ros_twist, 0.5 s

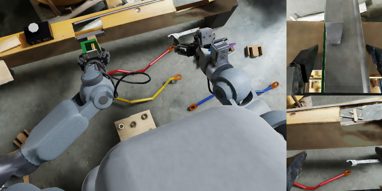R 400 -250 353, 83 2 -55, -3 -100 -9, 101. L 472 84 295, 70 -4 -72, 6 100 0, 71. Camera 101 23 1206, 16 -6 -98, -35 -94 0

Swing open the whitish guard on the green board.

right_twist: {linear: {x: -0.022, y: -0.053, z: -0.027}, angular: {x: 0.09, y: 0.38, z: -0.19}}
right_gripper: {position: 0.101}
left_twist: {linear: {x: -0.087, y: 0.006, z: 0.031}, angular: {x: -0.25, y: -0.06, z: 0.05}}
left_gripper: {position: 0.071}
